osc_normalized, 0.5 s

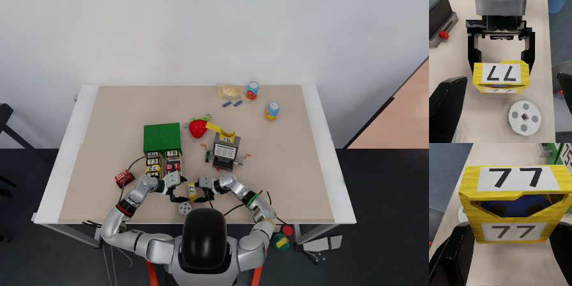R 255 63 63, -18 86 -48, 98 17 -5, 62. L 243 96 137, 13 -82 -56, -98 -21 8, 79. Camera -108 -15 1107, 51 1 -86, 5 -100 2

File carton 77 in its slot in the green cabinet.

[0.001, 0.003, 0.000, 0.000, 0.000, 0.000, -0.38, 0.038, -0.019, -0.033, 0.066, 0.022, -0.043, -0.92]
